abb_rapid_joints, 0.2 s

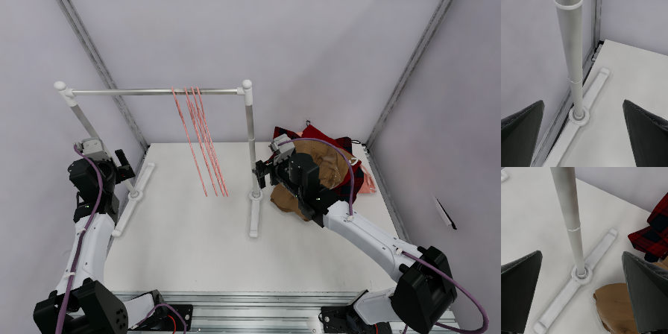R joints 35 86 68 7 2 0, 400 -32 280, 82 54 -18, 55 -84 1, 85. L joints 22 74 59 3 -1 2, 395 477 281, 90 39 -20, 39 -92 -3, 85. Camera -75 -2 861, 62 3 -78, 1 -100 -2
T_ROB_R: MoveAbsJ [34.9,86.2,68.1,6.9,1.9,0.2], vmax, fine, tool0;
T_ROB_R: g_MoveTo 85.0;
T_ROB_L: MoveAbsJ [21.9,73.9,59.4,2.5,-1.4,2.3], vmax, fine, tool0;
T_ROB_L: g_MoveTo 85.0;

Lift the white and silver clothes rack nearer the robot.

T_ROB_R: MoveAbsJ [35.4,86.5,69.8,10.0,0.7,-1.7], vmax, fine, tool0;
T_ROB_L: MoveAbsJ [22.6,74.1,60.0,7.3,-1.7,3.5], vmax, fine, tool0;
